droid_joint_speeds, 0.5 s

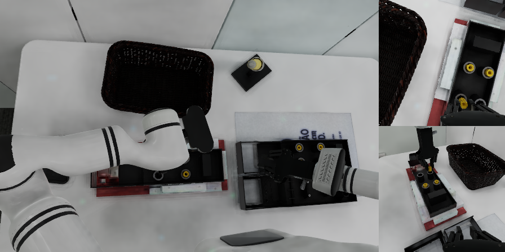R joints 11 67 -152 -115 -124 -15 161, 216 -101 109, 28 65 -71, 92 -39 0, 15. L joints -47 -80 -37 -110 -63 80 179, 233 181 93, 0 0 -100, -96 -27 0, 15. Camera 148 208 858, 22 -14 -97, -4 -99 14

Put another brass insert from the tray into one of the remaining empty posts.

[0.00, 0.00, 0.00, 0.00, 0.00, 0.00, 0.00, 0.74, 0.01, -0.02, 0.02, 0.03, 0.02, -0.02, 0.01, 1.00]
